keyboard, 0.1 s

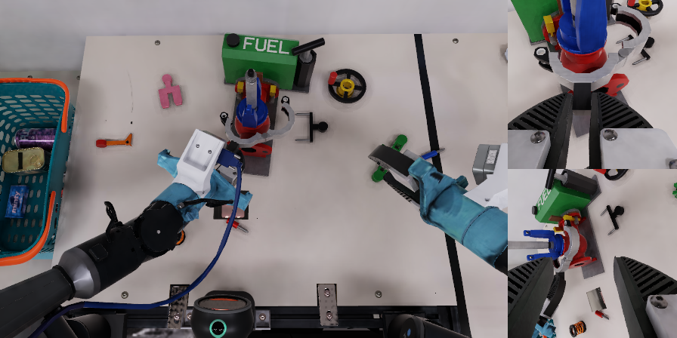R 195 511 154, -45 59 68, 57 77 -29, 53. L -50 607 209, 38 62 69, 88 -1 -48, 16. Camera 709, -1 96 28, 100 1 0

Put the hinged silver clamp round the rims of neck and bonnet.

L> d1 w2 x16
